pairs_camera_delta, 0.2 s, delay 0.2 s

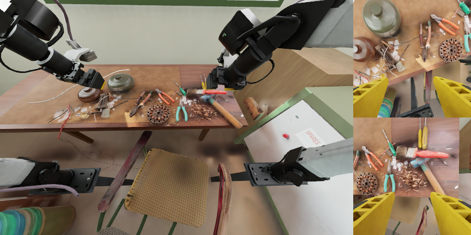R 174 -126 413, -10 14 98, 99 2 10, 65. L -332 -131 386, 13 24 96, 95 24 -19, 85. Camera 459, 1 -56 -83

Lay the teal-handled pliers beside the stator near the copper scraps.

R: position x=+12 y=+3 z=-9 rotation rx=-0.8 ry=-0.8 rz=-0.5 grip=+1 | L: position x=+0 y=+0 z=+0 grip=+1
